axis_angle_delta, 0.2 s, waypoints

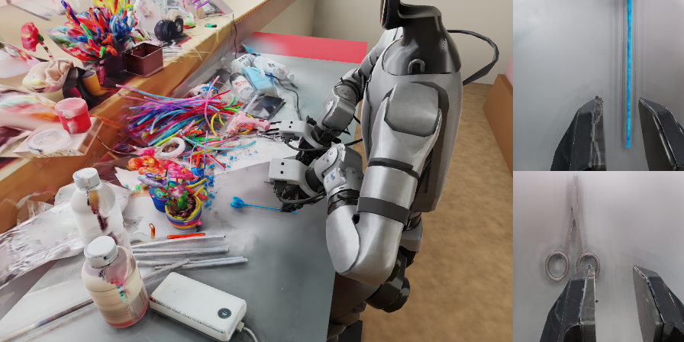R 178 -59 43, 44 3 -90, 8 -100 1, 22. L 174 80 53, 57 -9 -81, 17 -96 23, 20. Camera 74 593 557, 23 -74 -63, -95 -30 0

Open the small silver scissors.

right position: 0.2 0.9 0.1; rotation: 0.59 -0.77 0.23 0.6; gripper: 2.0
left position: 0.2 -0.6 -0.1; rotation: -0.56 0.83 -0.05 0.5
